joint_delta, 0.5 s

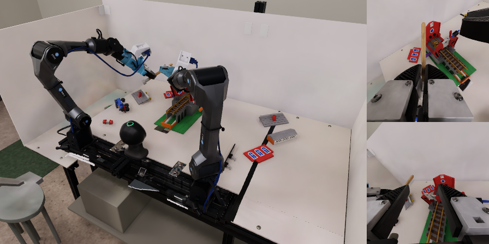R joints 48 90 -54 57 -24 -30, 377 29 370, 84 47 -27, 39 -87 -30, 69. L joints -10 74 -55 -30 34 49, 359 166 332, 63 -37 -68, -58 -81 -9, 8. Camera -543 -509 840, 71 40 -57, 49 -87 0

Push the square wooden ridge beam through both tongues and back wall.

R511515488472483540470 L536527428485407323492
